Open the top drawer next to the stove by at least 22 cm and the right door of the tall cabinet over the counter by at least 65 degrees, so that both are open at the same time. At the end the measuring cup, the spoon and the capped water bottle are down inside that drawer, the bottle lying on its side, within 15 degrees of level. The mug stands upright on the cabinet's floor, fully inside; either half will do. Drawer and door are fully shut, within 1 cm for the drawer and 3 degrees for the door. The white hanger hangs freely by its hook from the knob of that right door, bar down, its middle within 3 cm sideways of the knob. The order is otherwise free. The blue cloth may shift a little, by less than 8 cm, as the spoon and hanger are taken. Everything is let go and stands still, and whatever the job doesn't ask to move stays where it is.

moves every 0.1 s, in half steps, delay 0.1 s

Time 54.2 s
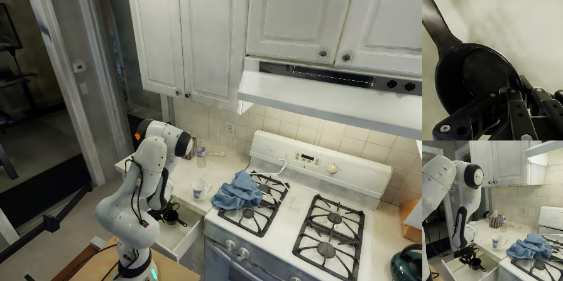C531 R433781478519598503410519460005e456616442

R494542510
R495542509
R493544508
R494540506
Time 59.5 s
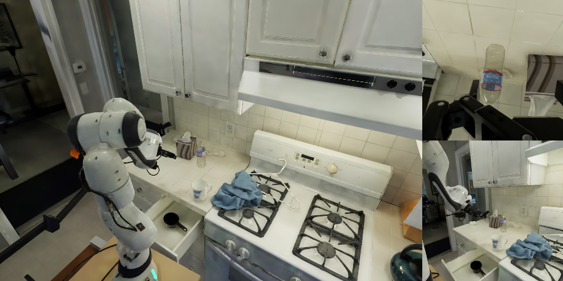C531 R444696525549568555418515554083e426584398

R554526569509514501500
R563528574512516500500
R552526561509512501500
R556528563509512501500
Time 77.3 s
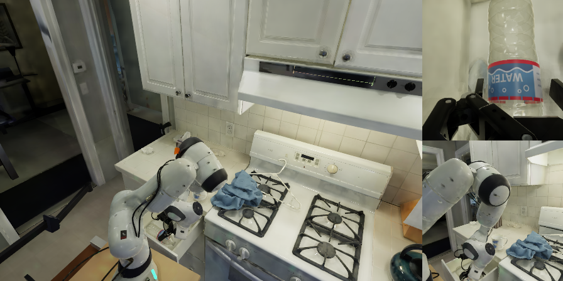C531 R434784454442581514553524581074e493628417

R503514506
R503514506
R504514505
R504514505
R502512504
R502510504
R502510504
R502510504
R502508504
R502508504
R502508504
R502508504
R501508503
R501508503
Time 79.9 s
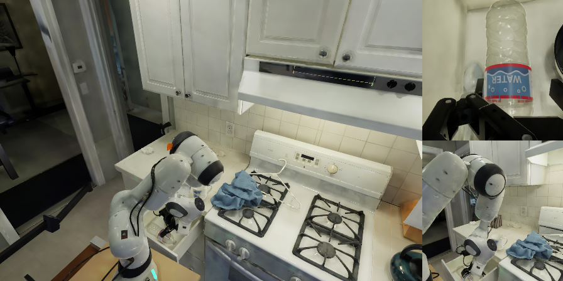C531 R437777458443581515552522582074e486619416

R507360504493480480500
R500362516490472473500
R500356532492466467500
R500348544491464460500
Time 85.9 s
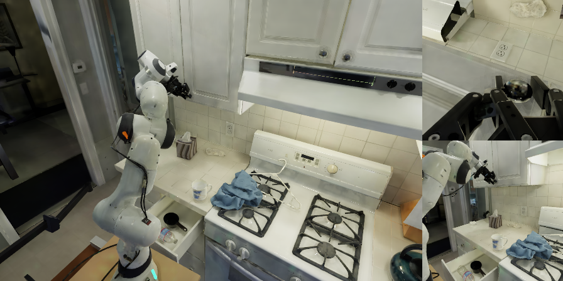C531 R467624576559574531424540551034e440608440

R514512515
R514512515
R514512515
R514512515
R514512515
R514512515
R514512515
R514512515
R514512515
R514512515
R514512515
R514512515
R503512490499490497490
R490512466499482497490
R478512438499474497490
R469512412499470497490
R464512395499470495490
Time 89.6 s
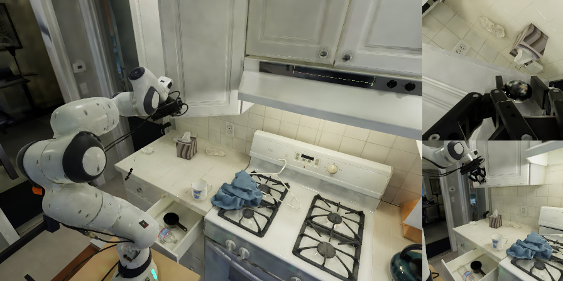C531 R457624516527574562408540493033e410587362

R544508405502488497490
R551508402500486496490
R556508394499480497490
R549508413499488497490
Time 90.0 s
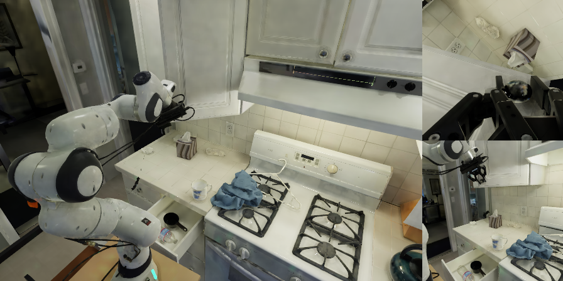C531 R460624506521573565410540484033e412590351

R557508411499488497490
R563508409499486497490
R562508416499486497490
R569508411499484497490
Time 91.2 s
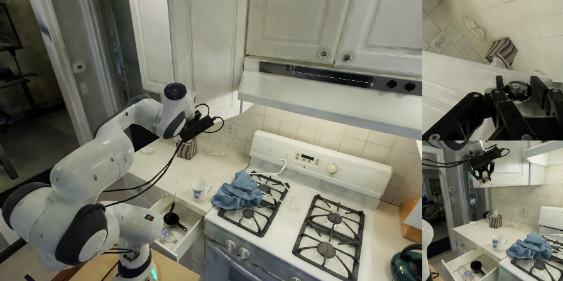C531 R476624478501572569418540460033e421601329

R544508473496498495490
R540508475496498495490
R539508477496498495490
R539508477496498495490
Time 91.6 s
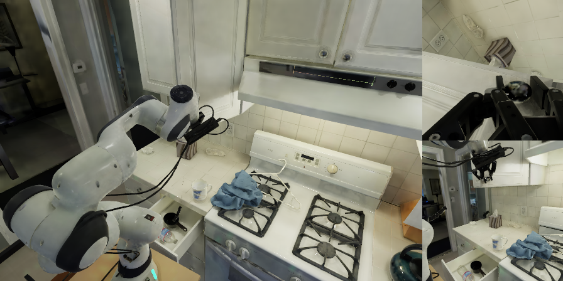C531 R479624475499572570419540457032e422603328

R539508477496498495490
R539508477494500494490
R535508481494500494490
R532508484494502494490
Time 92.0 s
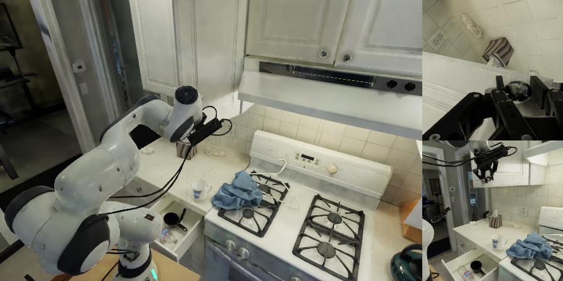C531 R481624473496572570420540455032e423603327

R529508487494504494523
R528508489494504494523
R528508489494504494523
R525506489495504492516
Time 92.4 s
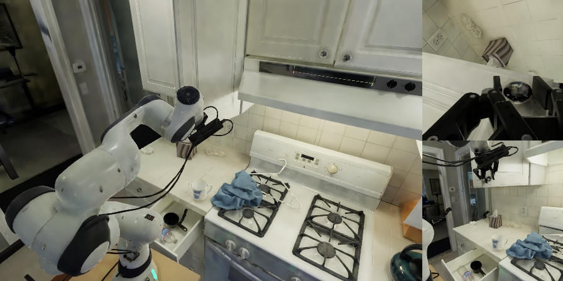C531 R482625473496571570420540455042e423603327

R522506490495504492509
R521506492495502492500
R521506492495502492500
R521506492495502492500
R521506492495502492500
R521506492495502492500
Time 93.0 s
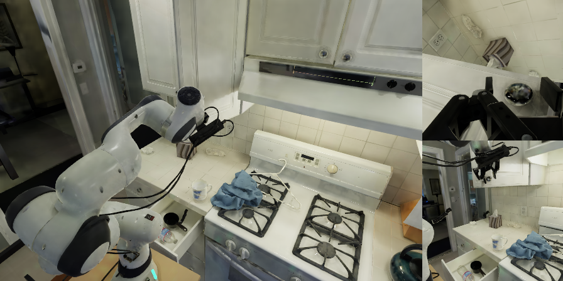C531 R482625473496571570420539455055e423603327

R517506494495502492500
R512504495496502495500
R509504496
R506502497
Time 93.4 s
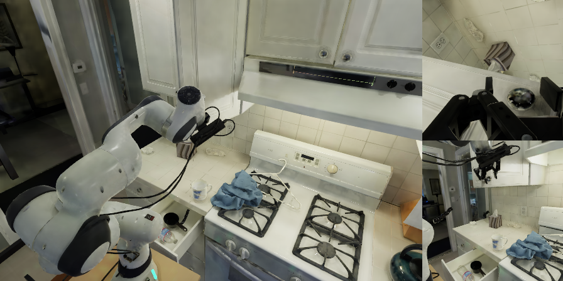C531 R484625472498572569421541455055e423603327

R506502497
R505502496
R505502496
R505502496
R505502496
R505502496
R505502496
R502502497
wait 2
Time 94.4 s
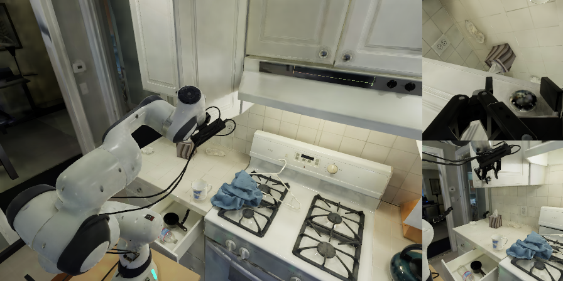C531 R485625472499573569420541455055e423603327

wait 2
R514496476
R528492454497502501500
R514514441489510503500
R494538436483516506500
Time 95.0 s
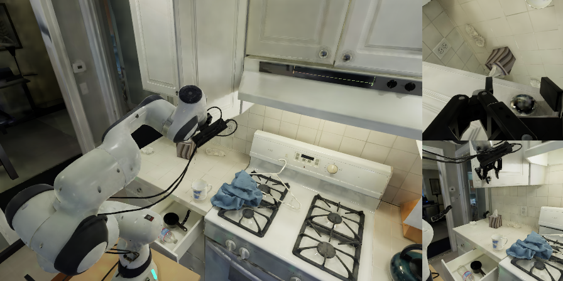C531 R487625469500574567420540455055e421603327

R476546446483518506500
R456560460481524509500
R441570470481526509500
R436576474478528510500
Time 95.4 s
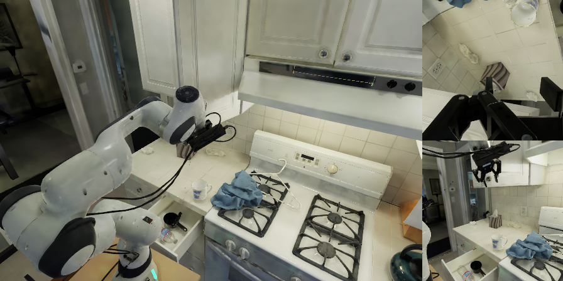C531 R486632462503581559416533458055e415604327

R436580474478530510500
R437582472478530510500
R440578472479530508500
R440578472479530508500
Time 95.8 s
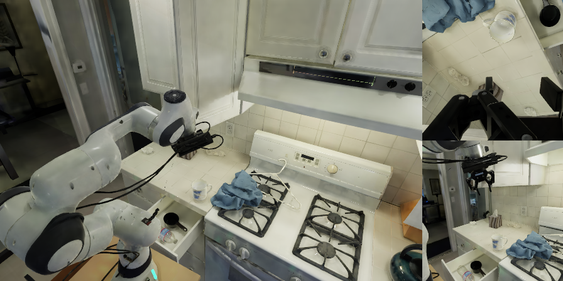C531 R477643459505588547410524464055e409605329

R438578471480532507500
R440576472480530507500
R440578472480530507500
R440578472479532508500
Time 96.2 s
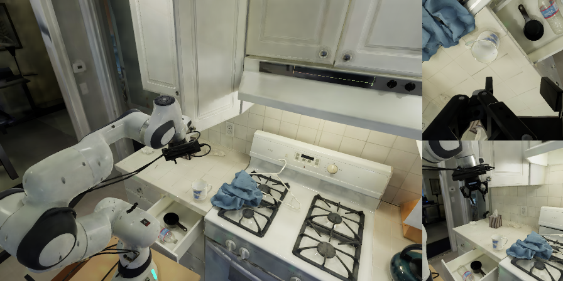C531 R469655456507594534405516473055e404605330

R441576474479530508500
R438576475479532508500
R436576478481532509500
R437574481482530510500
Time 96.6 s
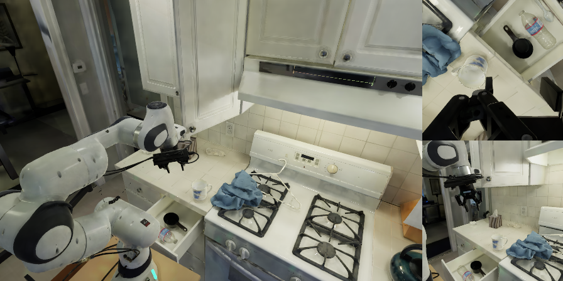C531 R461666452508598519402511484055e401605331

R436576483481530512500
R436578483478532513500
R437576484478532513500
R435578485478532513500
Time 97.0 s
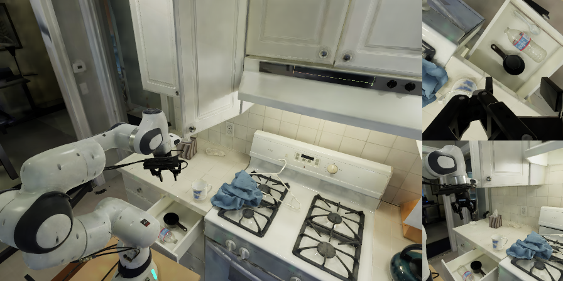C531 R453677448506600506400507496055e400604334

R433578484478532513500
R435576485479532511500
R432576485478532510500
R430578484477532512500
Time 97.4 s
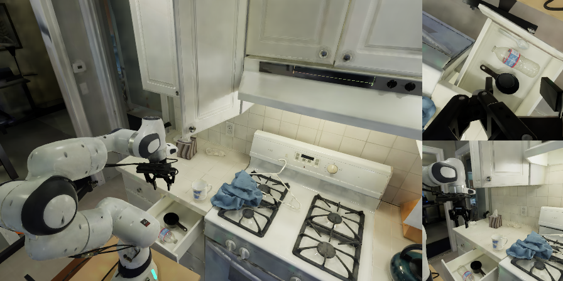C531 R445689445502600493400503509055e401599340

R430576484477530512500
R429578486477532512500
R429578486477532512500
R430576489478532510500
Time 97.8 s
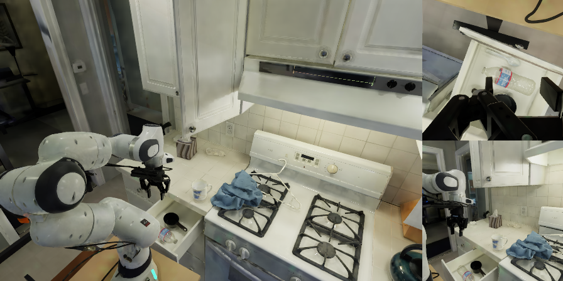C531 R436700441496598479402500521055e403594348

R431580491480532507500
R430582493481532505500
R430586493481532505500
R446564496486524504500
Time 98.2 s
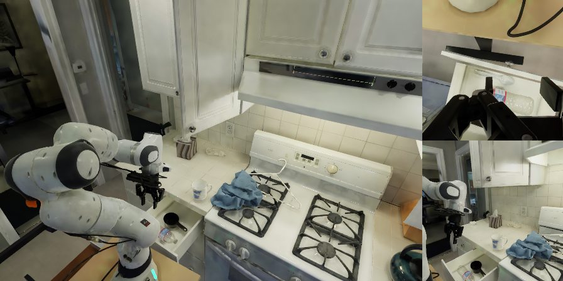C531 R427710439489594468406500533055e407588359

R448566497489522498479
R444570500492524493479e516486563
R437580500494526487481e516486572
R450566498495522488490
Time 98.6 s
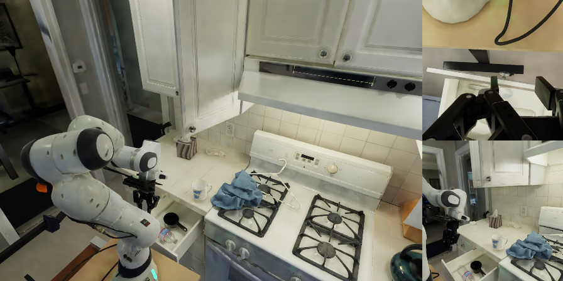C531 R420720437487592462409504541040e411585370

R455570497498520485475
R458574501499520483477
R453584500501520479479
R458592496500518481477
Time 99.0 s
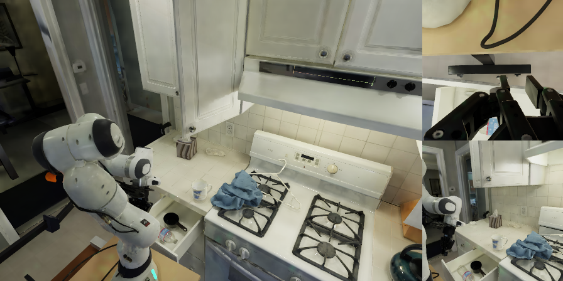C531 R414730437491591460412512546019e414583381

R466598494500516484486
R475602495499514486489
R480582495500512493495
R481584493499512497500
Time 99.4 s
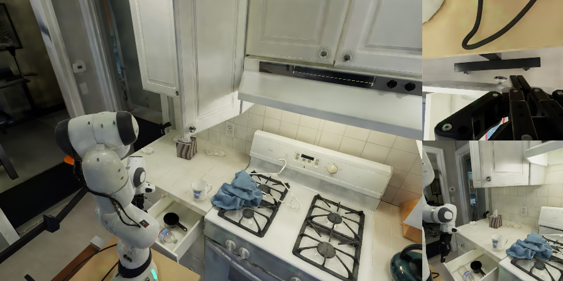C531 R410743436499592461415520549000e421584397

R481588496500510500500
R486596496500510500500
R484578495499510502500
R481582496498510503500
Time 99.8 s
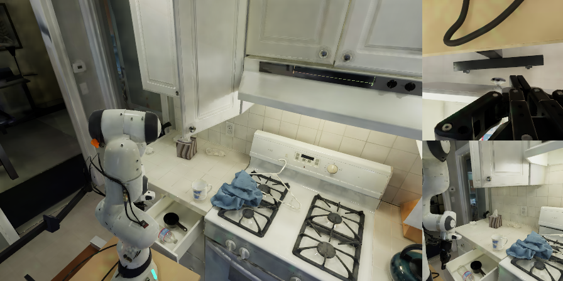C531 R409755436499592461416520550000e433589415

R486586501500508500500
R496570514501508498500
R504552521499506497500
R506530525503506495500
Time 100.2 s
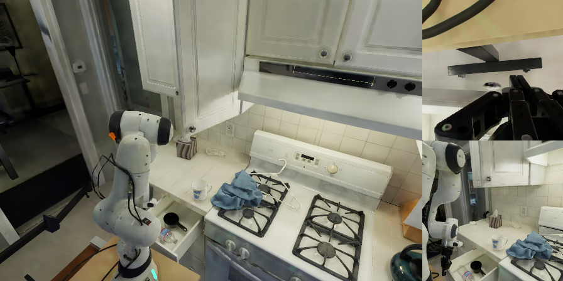C531 R408765436496591460416519551000e440598429

R511514525508504491500
R515506530513502487500
R519504535516500484500
R523504544521498480500
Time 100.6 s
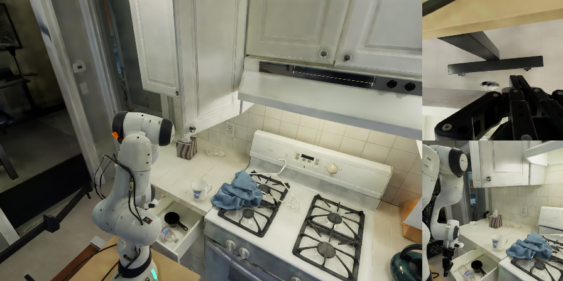C531 R409768438498592460416520550000e439601432

R529506550522498478500
R533506559527496474500
R536508565530494473500
R539508572534492469500
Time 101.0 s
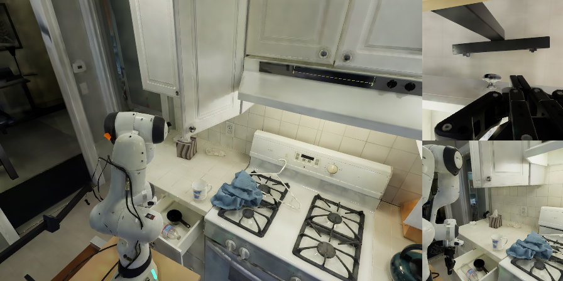C531 R414768444510595470416524549000e433599432

R541510576537492469500
R542508578538492467500
R543508581540492468500
R543508584540490468500e427522513
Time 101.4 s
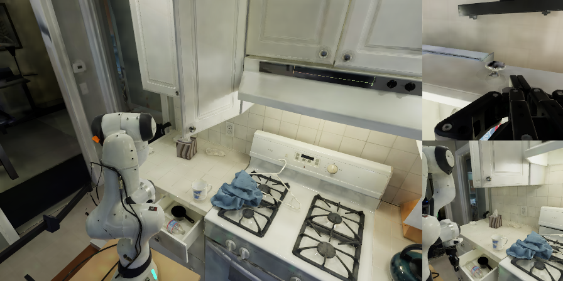C531 R421769454528595488417530547000e422600432

R545506589540490468500e434526514
R547506593540490468500
R548504596541490466500
R550502600541488466500
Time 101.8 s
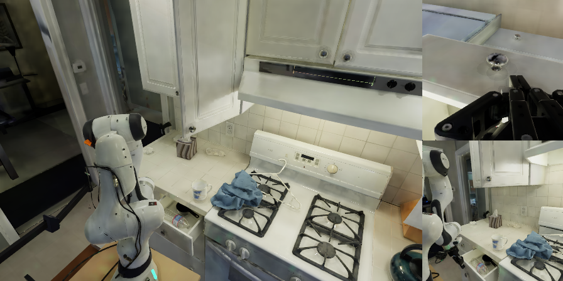C531 R428771464543590507419535546000e413603434

R551502602540488468500
R536500577529492478500
R532500575525494482500
R535498574524494484500
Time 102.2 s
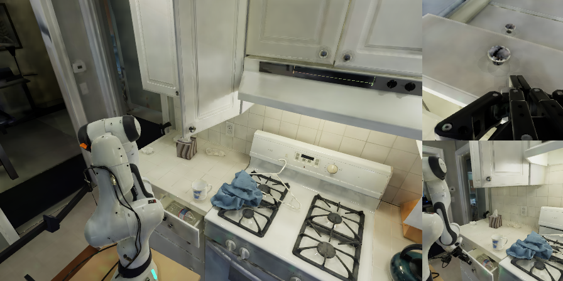C531 R436771476555580524422540547000e406608437

R535496574522494487500
R536496573519496488500
R533496570516496493500
R530496567513498494500
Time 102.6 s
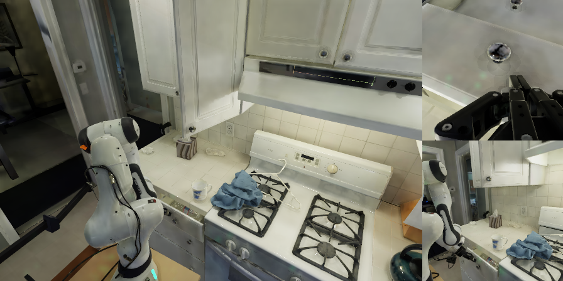C531 R441771485560573532423542548000e404612440

R520496549511498497500
R517496545507500500500e510508511
R516496540506500501500e514504508
R515494537
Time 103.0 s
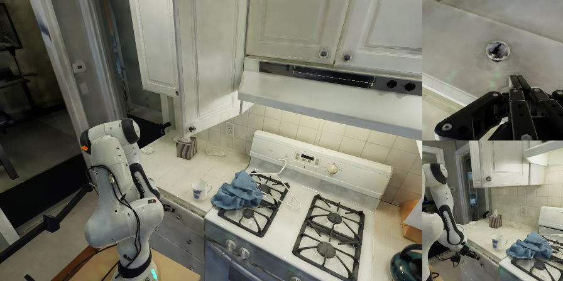C531 R445772491562570535424543548000e404614442

R514494531
R511494528
R510494527
R509494524
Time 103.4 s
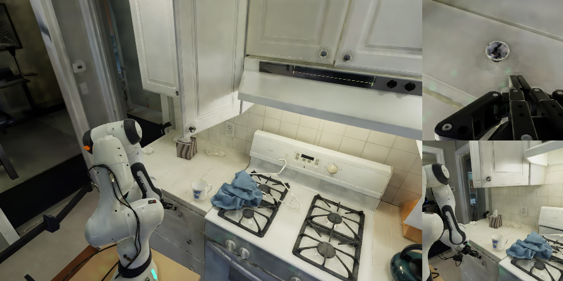C531 R447772495562570535424542550000e405615443

R509494524
R509494524
R507494520
R504494516
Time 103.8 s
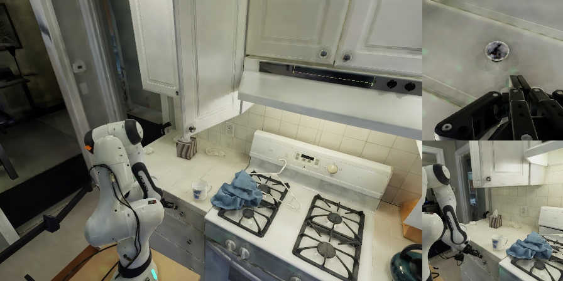C531 R448772497562570536424542550000e406616444

R504494516
R504494516
R504494516
R504494516
R504494516
R504494516
R491484495
R476474474
R473442444503504502514
R468408416507508500507
R488372410513518498517
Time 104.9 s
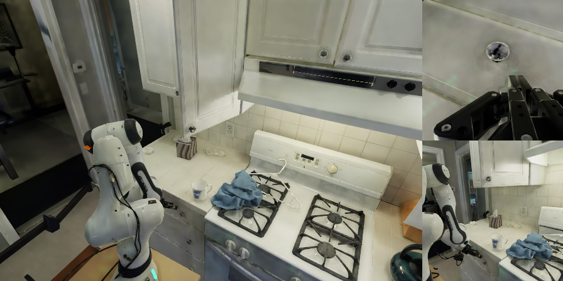C531 R448770495563569536425543550006e406614442

R510346413517528499509
R513374431513524501522
R527372439514526504513
R540368445515528502511
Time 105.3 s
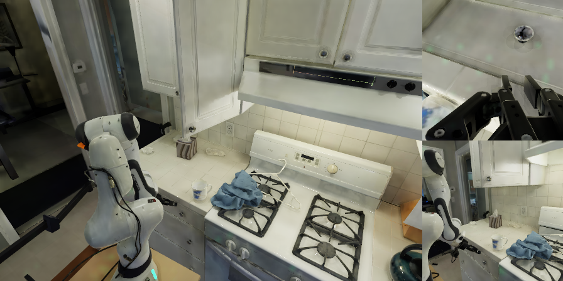C531 R449754488569564535431541560022e409601430

R551358461516534500512
R554350472519536500507
R558352497521538501508
R558362511522540502500
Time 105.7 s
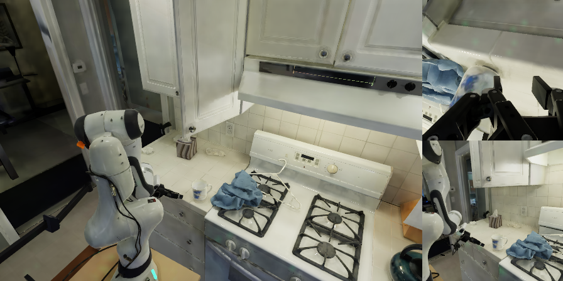C531 R460735488577557530444536575038e417592418

R558378527521540503500
R561388543520540502500
R563406554521540501500
R566420558521540501500
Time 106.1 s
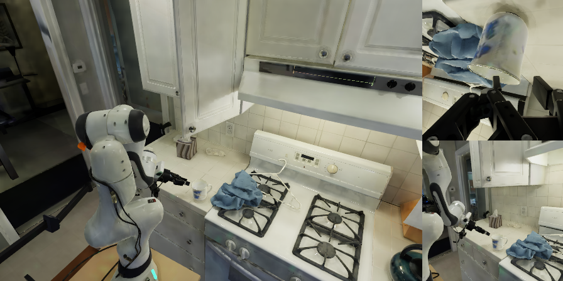C531 R471716495584550521461527588039e424587410

R547460539515532502500
R528494519510522503500
R511518504505514503500
R504528498503512502500
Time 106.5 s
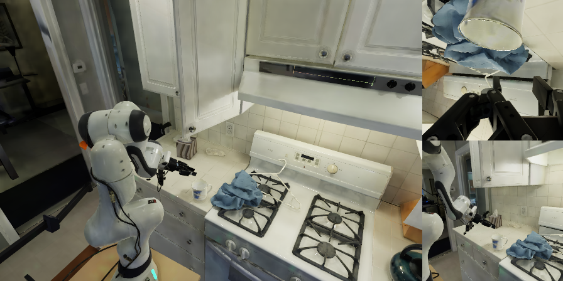C531 R479707501587548514475519595039e425588412

R500528496505512503500
R502526497507512504500e497510524
R500522496506512506500
R496518495506510506500
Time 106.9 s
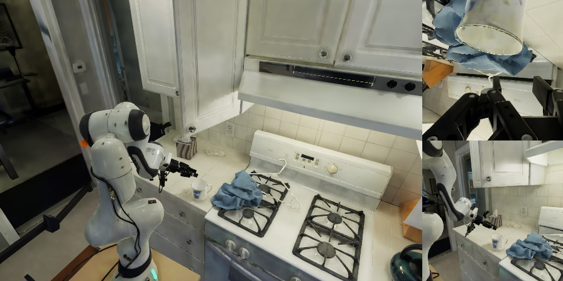C531 R482710502588546511478518596039e423589415

R491512495504506505500
R485510494503506506500
R483508493503504506500
R483508493503504506500
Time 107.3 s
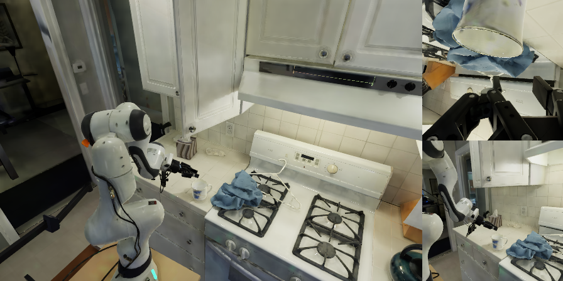C531 R483711502588546510480518596039e423590417

R485508491503504506500
R485508491503504506500
R485508491503504506500
R485508491503504506500
R485508491503504506500
R486506492503504506500
R490504494502504504500
R494502494
R498500496
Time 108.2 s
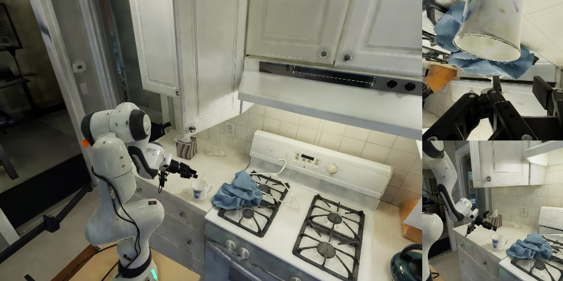C531 R481711502588547509481516597039e423590417

R499500497
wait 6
R508516498
R518534501
R527552502
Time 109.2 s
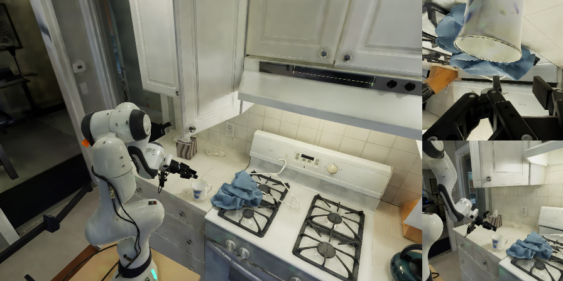C531 R481712501588548508482516597039e423591418

R532566505
R532566512
R533560519501494498500
R526540522501492498500
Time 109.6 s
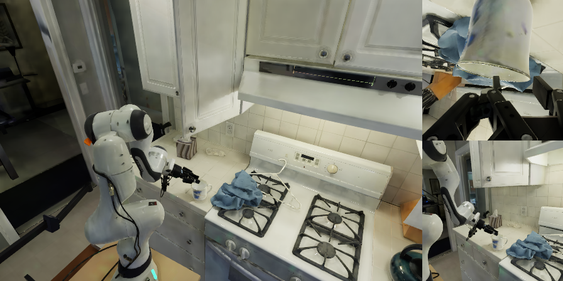C531 R485720499587549506484516597039e423593422

R518524520501492498500
R512510519501492498500
R509504517501492498500
R509502517503492499461
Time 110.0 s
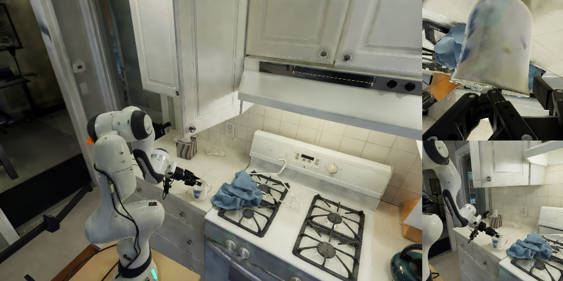C531 R486723500587548506484517597039e422595426

R507504516502494501461
R508504514500494500463
R508504514500494500471
R509504512500494500480
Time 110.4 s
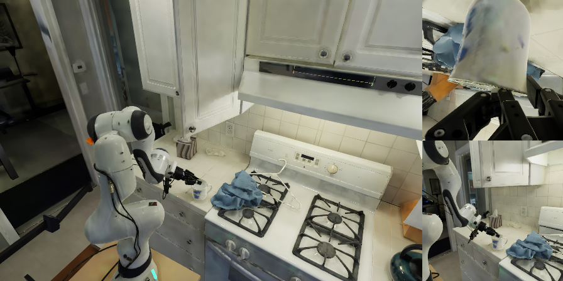C531 R486723500587548507484516597016e422595426

R510504511500494500489
R508504510500494500490
R508504510500494500490
R508504510500494500490
R508504510500494500490
R508504510500494500490
R508504510500494500491
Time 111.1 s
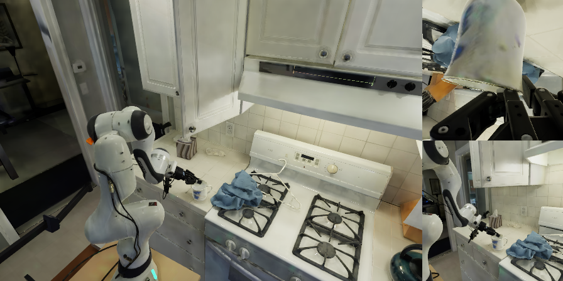C531 R486723501587548507483516597010e422595426

R506504506
R502480504
R496456502
R487424502
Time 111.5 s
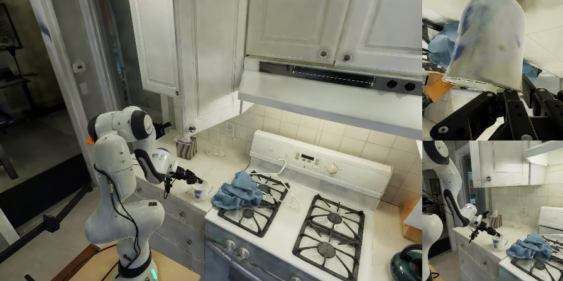C531 R487723502587549508482515597010e422595425

R477392500
R466366494
R456356483
R455374471
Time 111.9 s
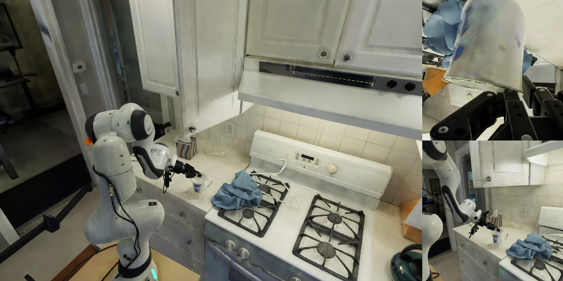C531 R486712505587548511481513597010e424591419

R458396466493502500491
R468432465493502500491
R478460466493502500491
R485478470493502500491
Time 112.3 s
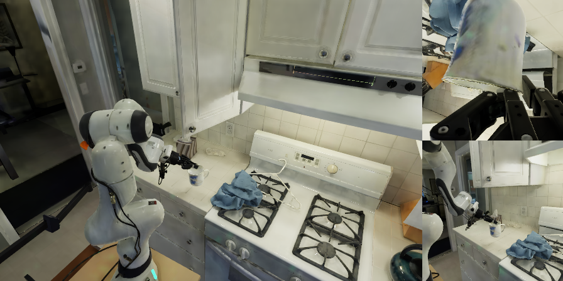C531 R482699505587548512480512597010e427587409

R489484472491502499491
R488484477491502499491
R488482477491502499491
R489482479493502500490
